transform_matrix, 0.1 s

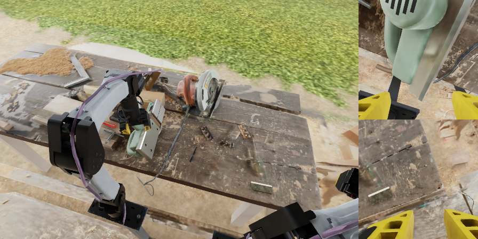R 203 -435 266, 47 -13 -87, -27 -96 -1, 29. L 261 244 176, -3 -4 -100, 48 -88 2, 59. Camera -107 -44 777, 60 19 -78, 30 -95 0
right matrix: 0.839 -0.274 0.470 0.203 -0.243 -0.962 -0.126 -0.435 0.486 -0.008 -0.874 0.266; gripper: 0.029
left matrix: 0.875 0.484 -0.033 0.261 0.483 -0.875 -0.036 0.244 -0.047 0.016 -0.999 0.176; gripper: 0.059

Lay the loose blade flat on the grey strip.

right matrix: 0.839 -0.273 0.471 0.203 -0.242 -0.962 -0.126 -0.435 0.487 -0.008 -0.873 0.266
left matrix: 0.934 0.357 -0.021 0.245 0.357 -0.934 -0.014 0.212 -0.025 0.006 -1.000 0.184; gripper: 0.060
